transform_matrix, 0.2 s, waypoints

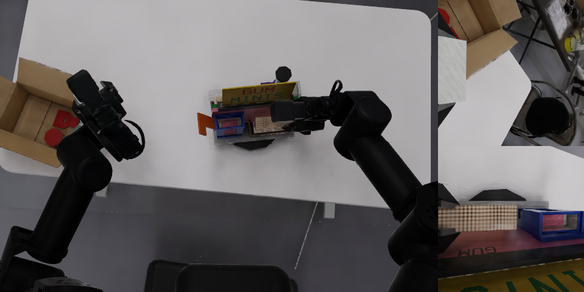R 519 -109 123, 4 40 -92, 96 23 14, 21. L 474 364 266, 54 53 -65, 70 -71 0, 65. Camera 130 17 1420, 22 3 -97, 14 -99 0
right matrix: -0.264 0.964 0.045 0.519 0.890 0.225 0.397 -0.109 0.372 0.145 -0.917 0.123; gripper: 0.021
left matrix: 0.462 0.704 0.539 0.474 0.463 -0.710 0.531 0.364 0.756 0.005 -0.654 0.266; gripper: 0.065

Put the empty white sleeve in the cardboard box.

right matrix: -0.265 0.963 0.045 0.518 0.890 0.227 0.396 -0.109 0.372 0.145 -0.917 0.123; gripper: 0.013
left matrix: 0.429 0.752 0.501 0.471 0.494 -0.660 0.566 0.400 0.756 0.004 -0.654 0.259; gripper: 0.058
